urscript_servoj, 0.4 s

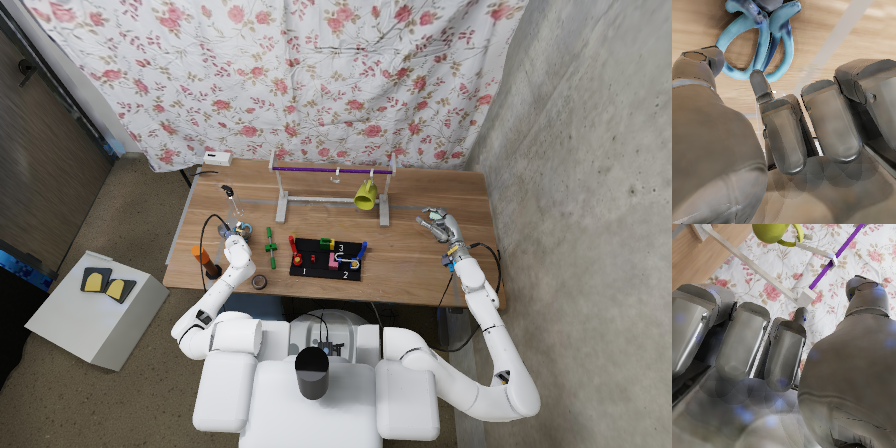R joints -112 -58 44 -127 49 -5 1, 487 -317 348, 42 86 -28, -81 49 30, 43, tips -66 -135 238, -61 -188 238, -29 -143 139, -8 -144 135, 11 -149 126. L joints 54 46 22 -109 33 61 -15, 554 395 50, 15 -9 -99, 57 82 1, 26, tips -64 149 220, -63 185 221, -33 154 124, -12 156 120, 8 162 113. Camera -193 -43 1420, 51 2 -86, 5 -100 0
servoj([-1.9609, -1.0098, 0.7609, -2.2093, 0.8519, -0.0806, 0.0148]) # right
rq_move(140) # right
set_thumb([-0.066, -0.135, 0.238]) # right
set_index([-0.061, -0.188, 0.238]) # right
set_middle([-0.029, -0.143, 0.139]) # right
set_ring([-0.008, -0.144, 0.135]) # right
set_little([0.011, -0.149, 0.126]) # right
servoj([0.9354, 0.8087, 0.3810, -1.9079, 0.5751, 1.0609, -0.2590]) # left
rq_move(186) # left
set_thumb([-0.064, 0.149, 0.220]) # left
set_index([-0.063, 0.185, 0.221]) # left
set_middle([-0.033, 0.154, 0.124]) # left
set_ring([-0.012, 0.156, 0.120]) # left
set_little([0.008, 0.162, 0.113]) # left

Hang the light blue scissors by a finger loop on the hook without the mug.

rq_move(135) # right
set_thumb([-0.066, -0.135, 0.237]) # right
set_index([-0.061, -0.187, 0.238]) # right
set_ring([-0.008, -0.144, 0.134]) # right
servoj([0.9294, 0.7796, 0.3905, -1.8648, 0.5746, 1.0360, -0.2313]) # left
rq_move(188) # left
set_index([-0.063, 0.184, 0.221]) # left
